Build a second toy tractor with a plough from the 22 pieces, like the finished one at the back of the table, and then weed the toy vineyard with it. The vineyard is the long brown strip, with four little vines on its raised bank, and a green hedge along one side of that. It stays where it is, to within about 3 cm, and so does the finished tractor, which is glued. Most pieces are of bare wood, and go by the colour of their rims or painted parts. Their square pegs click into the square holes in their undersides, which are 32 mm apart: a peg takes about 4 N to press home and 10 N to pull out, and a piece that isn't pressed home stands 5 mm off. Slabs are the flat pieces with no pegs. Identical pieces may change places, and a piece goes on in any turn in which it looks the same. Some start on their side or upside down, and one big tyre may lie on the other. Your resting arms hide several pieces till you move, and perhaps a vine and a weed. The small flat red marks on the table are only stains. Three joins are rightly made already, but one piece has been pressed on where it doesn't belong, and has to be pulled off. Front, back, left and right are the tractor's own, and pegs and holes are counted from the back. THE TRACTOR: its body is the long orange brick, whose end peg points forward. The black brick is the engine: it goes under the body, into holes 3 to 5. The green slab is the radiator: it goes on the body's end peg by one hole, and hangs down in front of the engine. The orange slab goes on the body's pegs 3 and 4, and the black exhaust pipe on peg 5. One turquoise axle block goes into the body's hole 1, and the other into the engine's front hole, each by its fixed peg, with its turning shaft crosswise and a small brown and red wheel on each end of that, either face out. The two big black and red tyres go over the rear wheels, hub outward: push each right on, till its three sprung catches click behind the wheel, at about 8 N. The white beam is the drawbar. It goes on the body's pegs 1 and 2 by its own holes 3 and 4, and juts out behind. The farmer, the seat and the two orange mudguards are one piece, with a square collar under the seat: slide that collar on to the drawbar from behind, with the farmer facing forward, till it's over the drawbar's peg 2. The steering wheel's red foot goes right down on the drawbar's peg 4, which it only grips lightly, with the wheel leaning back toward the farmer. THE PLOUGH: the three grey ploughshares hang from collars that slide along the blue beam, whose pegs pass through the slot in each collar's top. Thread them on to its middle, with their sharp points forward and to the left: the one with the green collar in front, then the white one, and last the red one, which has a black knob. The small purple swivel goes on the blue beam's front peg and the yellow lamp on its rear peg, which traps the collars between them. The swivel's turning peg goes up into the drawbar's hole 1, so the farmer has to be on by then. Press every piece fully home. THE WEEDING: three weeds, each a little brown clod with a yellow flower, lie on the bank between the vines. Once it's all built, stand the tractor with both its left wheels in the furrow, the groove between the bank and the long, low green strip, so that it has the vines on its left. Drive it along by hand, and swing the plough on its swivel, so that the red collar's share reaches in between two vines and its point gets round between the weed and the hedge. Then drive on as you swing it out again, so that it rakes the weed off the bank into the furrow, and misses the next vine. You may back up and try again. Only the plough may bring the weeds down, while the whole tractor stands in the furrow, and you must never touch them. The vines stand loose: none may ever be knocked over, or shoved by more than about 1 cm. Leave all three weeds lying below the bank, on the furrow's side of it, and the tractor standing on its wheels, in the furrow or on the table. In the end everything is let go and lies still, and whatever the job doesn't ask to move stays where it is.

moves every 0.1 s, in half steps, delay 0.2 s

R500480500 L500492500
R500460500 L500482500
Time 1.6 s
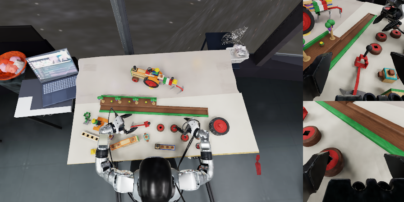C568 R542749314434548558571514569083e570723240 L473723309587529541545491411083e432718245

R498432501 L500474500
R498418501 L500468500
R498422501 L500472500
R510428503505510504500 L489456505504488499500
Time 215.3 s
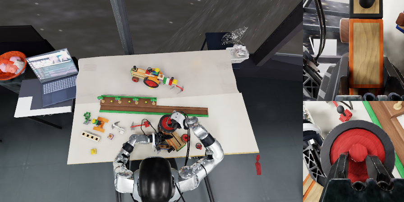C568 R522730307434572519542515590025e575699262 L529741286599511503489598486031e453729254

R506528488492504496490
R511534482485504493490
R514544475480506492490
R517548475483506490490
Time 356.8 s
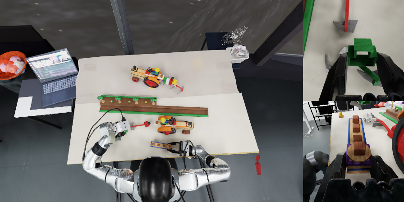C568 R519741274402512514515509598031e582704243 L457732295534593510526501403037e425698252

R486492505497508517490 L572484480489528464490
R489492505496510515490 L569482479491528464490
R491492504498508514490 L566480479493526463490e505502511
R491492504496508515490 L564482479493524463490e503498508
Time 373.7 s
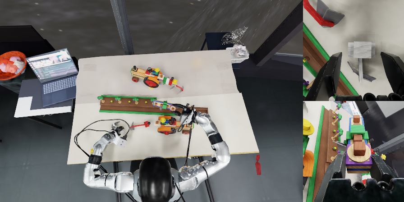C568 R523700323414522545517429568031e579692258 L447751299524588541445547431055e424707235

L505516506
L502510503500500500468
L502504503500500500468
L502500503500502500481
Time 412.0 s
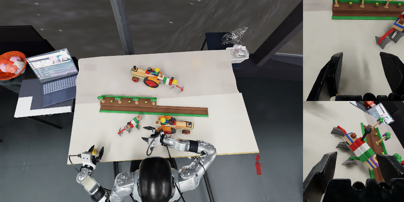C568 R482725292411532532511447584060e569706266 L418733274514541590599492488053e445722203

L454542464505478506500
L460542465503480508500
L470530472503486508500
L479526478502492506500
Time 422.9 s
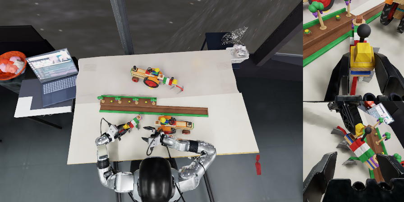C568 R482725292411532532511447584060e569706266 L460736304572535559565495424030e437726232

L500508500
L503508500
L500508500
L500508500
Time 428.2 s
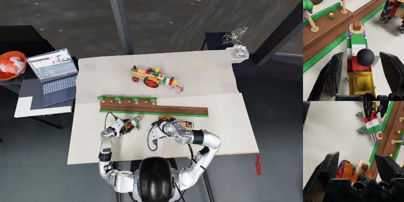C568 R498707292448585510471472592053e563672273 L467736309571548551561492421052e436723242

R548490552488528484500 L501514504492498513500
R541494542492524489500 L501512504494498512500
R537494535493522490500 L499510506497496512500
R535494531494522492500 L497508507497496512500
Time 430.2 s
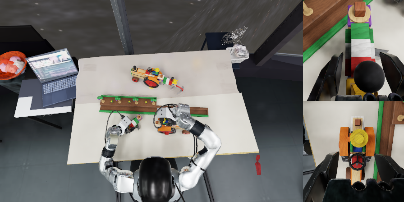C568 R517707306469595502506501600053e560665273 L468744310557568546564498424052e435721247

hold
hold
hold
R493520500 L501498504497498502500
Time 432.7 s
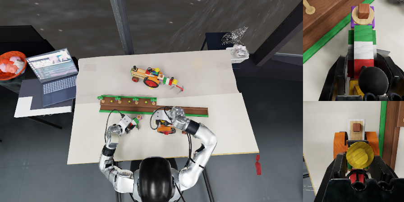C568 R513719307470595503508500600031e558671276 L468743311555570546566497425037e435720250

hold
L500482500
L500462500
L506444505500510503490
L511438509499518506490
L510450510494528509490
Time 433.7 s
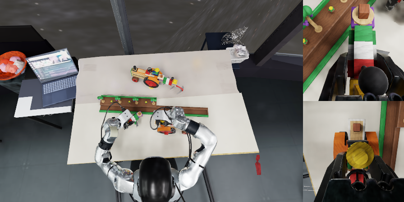C568 R513719306469595503508500600031e558671276 L468730314556575536553501415037e433708259

L482494479493544497490e485464496
L491506474495544494490e488474494
L504514472496544488490
L534530478500544483490
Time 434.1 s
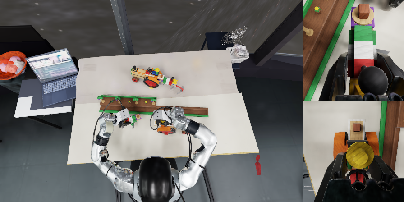C568 R513719306470595503508500600031e558671276 L465728312560578517530497405037e431702260

L549538486504540482490
L541528492503526488490
L534518500504516492490e507496510
L534514505504510495490e507490513
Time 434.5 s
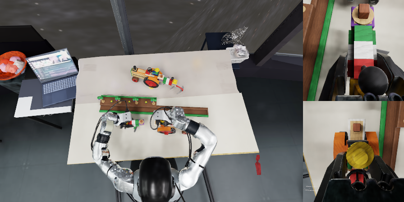C568 R513719306470595503508500600031e558671276 L471734308569572500505495400037e432703261

L542512507504510492490
L536510506504508492490
L529502506504506492490
L523500508504502495490
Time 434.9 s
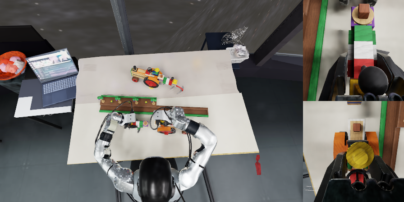C568 R513719306470595503508500600031e558671276 L477739308570571495498496400037e434704263

L517498507e501488509
L516498505e500484507
L518498501
L521500502
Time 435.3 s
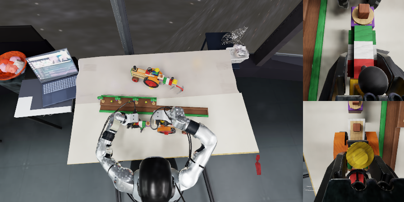C568 R513719306470595503508500600031e558671276 L480741308571571495497497400037e436705265

L518496504504502495490
L515492504
L508490504
L506490505
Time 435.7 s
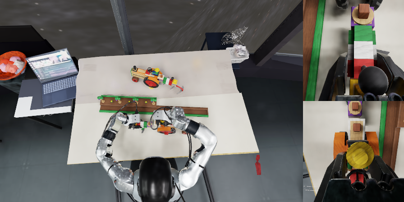C568 R513719306470595503508500600031e558671276 L482742308571570495496496400037e436704265

L505490504
L505490504
L504490505
L504490505
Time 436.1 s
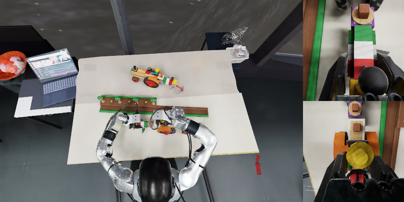C568 R513719306470595503508500600031e558671276 L483742308571570495496497400037e436704265

L502490503
L501494504
L500496503
hold
hold
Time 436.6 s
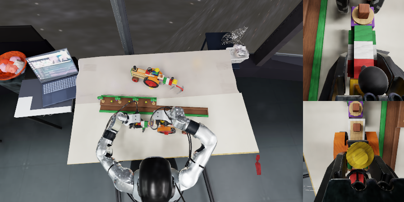C568 R513719306470595503508500600031e558671276 L483741308572569495496498400037e436704265

hold
L513500498
L529500496
L538500495
L534502493
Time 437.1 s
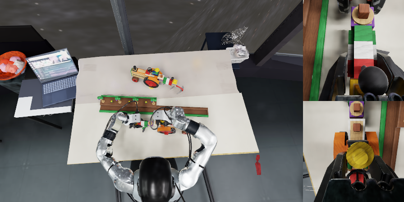C568 R513719306470595503508500600031e558671276 L484741309572569496496498400037e437704266

L525504494
L521504495497500502490
L519504496
L518506494
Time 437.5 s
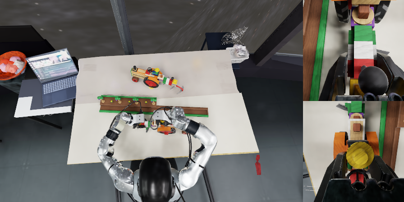C568 R513719306470595503508500600031e558671276 L490741308572569496496498400037e438705267

L518506494
L516504495
L510504497
L505504496
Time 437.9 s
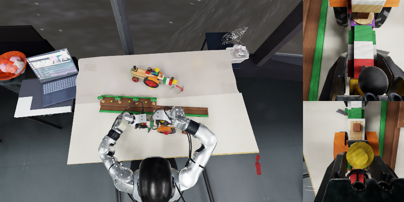C568 R513719306470595503508500600031e558671276 L492741308572569496496497400037e439705268

L502502496
L502500496
hold
hold
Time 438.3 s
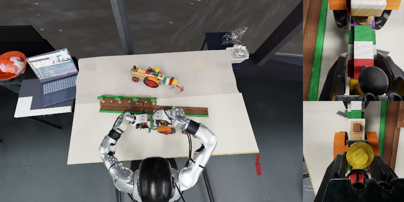C568 R513719306470595503508500600031e558671276 L493741308572569495496497400037e439705268

hold
hold
L500500500
L498502501502498499490
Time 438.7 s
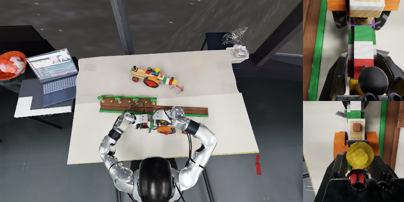C568 R513719306470595503508500600031e558671276 L494741307572569495496497400037e439705268

L498500501
L500498500
L502494499
L500494500
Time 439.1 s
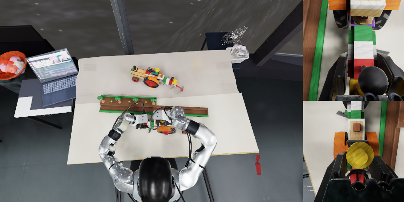C568 R513719306470595503508500600031e558671276 L493741308572570496497498400037e439705268

L500492500
L498490501
L498488501
L500488503
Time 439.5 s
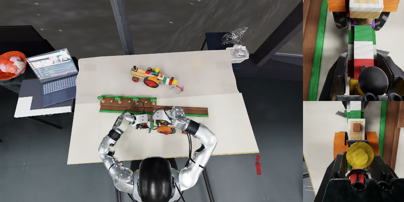C568 R513719306470595503508500600031e558671276 L493740307572569496497498400037e439705268

L501492502
L501494502
L498496501
L500496503
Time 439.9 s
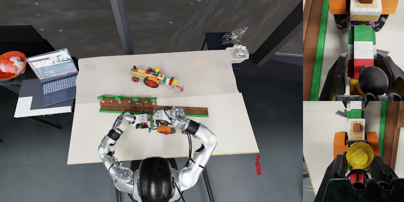C568 R513719306470595503508500600031e558671276 L493739307572569496497498400037e439704268

hold
hold
hold
hold
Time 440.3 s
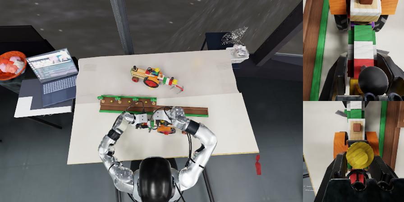C568 R513719306470595503507500600031e558671276 L493739308572569496497498400037e439704268

R501502502 L500494500
L500490500
R503508498499502498490 L504482502503502498490
R506514495495504496490 L510476503505504494490
R510518493494504495490 L514470505507506493490
R511524492491504494490 L518466504509506489490
R510526490491502494490 L518468504509506491490
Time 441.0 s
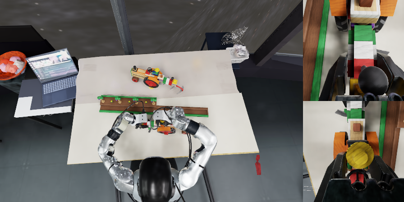C568 R513719306469595503508500600031e558671276 L493738308572569496497498400038e439704268

R512528489491504494490 L519466506509506489490
R512528489491504494490 L518466504509506489490
R512526489491504494490 L519468506509506489490
R512524489491504494490 L518468504510506490490
R512526489491504494490 L518468504510506490490
R508518494495502496490 L512478503507506493490
R505512496496502498490 L508486501505504496490
R503508498497500500490 L503494500502502499490
R502508499 L502498499
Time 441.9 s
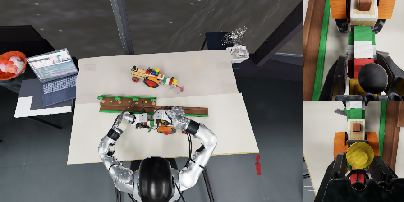C568 R513719307469595503508500600031e559671276 L494737308573568496496498400038e439704268

R500504500500500500490 L499502498500500500490
R500502500 L497508500500500503490
R497500502503500500490 L496512498498498504490
R496496505 L493516497496498505490
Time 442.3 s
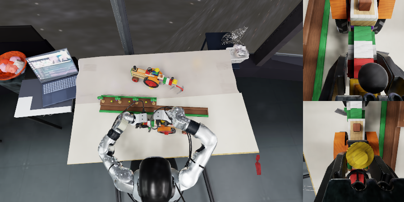C568 R513719306469595502508500600031e559671276 L494737308573568496496498400038e439704268

R497496502 L493516497496498505490
R498498504 L493514497496498505490
R497498502 L493514497
R498496504 L493514497
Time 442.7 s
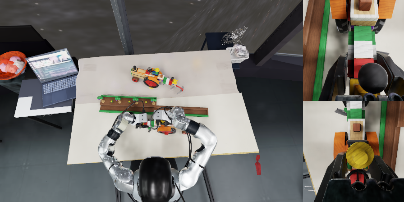C568 R513719306469595503508500600031e558671276 L494737308573568496496498400038e439704268

R497498502 L495514496
R497498502 L493514497
R498498504 L495512496
R497498502 L495510496
R500498503 L495510496
R500496503 L496508498
R500496503 L496508498
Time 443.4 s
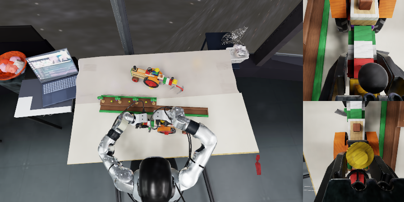C568 R513719306470595503508500600031e558671276 L494737308572569496496498400038e439704268

L496508498
L496506498
L496506498
L496506498
L497506500
L497506500
R498498501500500500517 L499502498500500500517
R500500500500500500517 L499500498500500500517
R500500503500500500512 L503494500500502497512
L507488503504502495500
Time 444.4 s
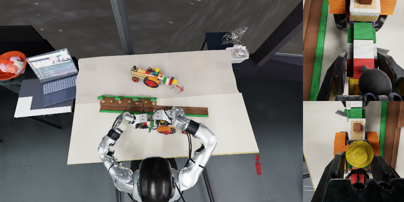C568 R513719306470595502508500600040e558671276 L493739307571570496497496400046e439704268

R511484502 L501470504504502495500
R524470500 L495452504505502496500
R530466500 L497426507507498493500
R530472500 L504408509509496486500
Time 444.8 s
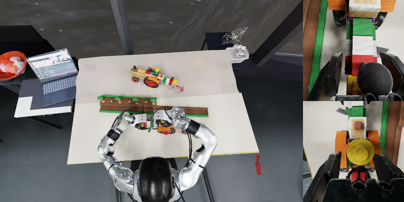C568 R514718306469595501508502600047e559671276 L491738307570571495498496400053e438703267

R522482499500498497507 L516402508512492479486
R519488499501498494507 L522400506514488475486
R511494502 L521422505512492479492
R515494504 L523420501514490478500
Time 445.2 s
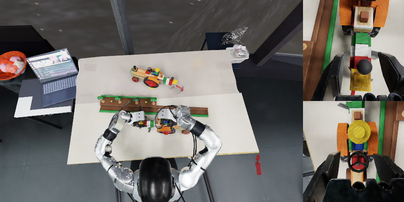C568 R519713306469595501508502600052e562668273 L491726308574567501503499400044e436699267

R518494501 L524412500517486475500
R518494501500500497500 L525418497515486477500
R520494500 L524430495512480476500
R523496501501498494500 L525434497513474473500
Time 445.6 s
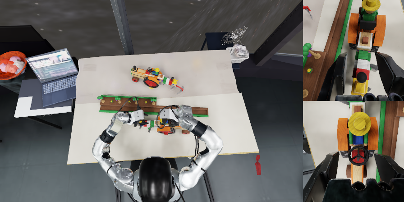C568 R522712305470596501509502600053e563667272 L494714309581558513512505401040e434697266

R528498502504500495500 L523444498514470472500
R528500502504500495500 L521454502513468473500
R524502500 L515468507510466476500
R523506501502498496500 L508476511508462477500
